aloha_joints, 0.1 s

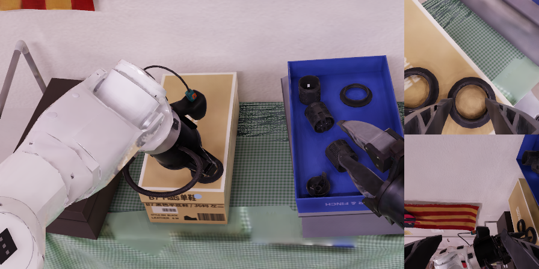R joints -44 -30 45 -125 159 -12 -17, 490 -31 304, 75 66 -2, 0 -3 -100, 70. L joints -35 -64 60 -68 -109 41 -31, 580 185 125, 27 -28 -92, -64 -77 4, 42. Camera -2 3 957, 61 18 -78, 11 -98 -14
[-0.606, -1.118, 1.055, -1.180, -1.905, 0.707, -0.550, 0.48, -0.774, -0.530, 0.792, -2.184, 2.778, -0.209, -0.296, 0.80]

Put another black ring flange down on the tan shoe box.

[-0.602, -1.121, 1.058, -1.177, -1.904, 0.708, -0.549, 0.38, -0.777, -0.531, 0.794, -2.184, 2.776, -0.208, -0.298, 0.76]
